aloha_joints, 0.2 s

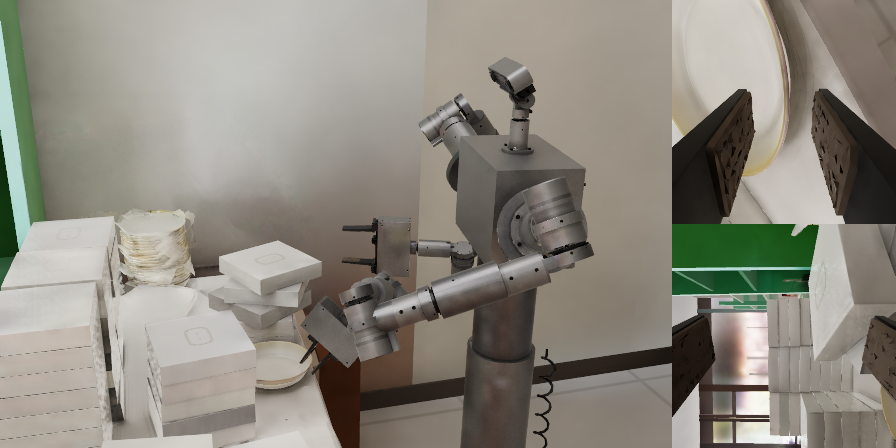R joints 55 -102 -129 -113 66 -52 21, 358 -277 268, 98 -21 0, 1 1 -100, 78. L joints 16 93 2 -92 -28 65 -6, 468 -50 57, 49 -27 -83, -72 41 -56, 29. Torso joints 227. Base. Camera 555 1539 990, -9 -94 -34, -100 9 0
[0.286, 1.619, 0.042, -1.610, -0.485, 1.137, -0.104, 0.37, 0.962, -1.783, -2.244, -1.965, 1.156, -0.916, 0.368, 1.00, 0.227, 0.000, 0.000, 0.000]

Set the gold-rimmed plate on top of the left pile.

[0.290, 1.632, 0.049, -1.572, -0.483, 1.112, -0.099, 0.35, 0.962, -1.783, -2.244, -1.965, 1.156, -0.916, 0.368, 1.00, 0.227, 0.000, 0.000, 0.000]
